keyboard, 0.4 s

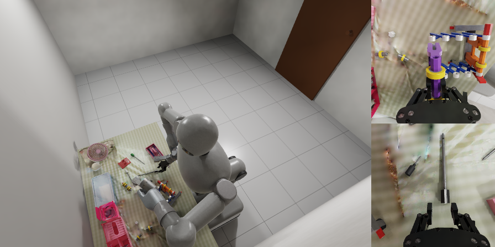R -217 1564 738, -64 75 -17, -26 0 97, 32. L -224 1341 428, -9 99 7, 60 -1 80, 15. Camera 1615, 0 79 61, 100 0 0

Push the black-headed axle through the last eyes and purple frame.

R> a4 f7 w1 L> x15
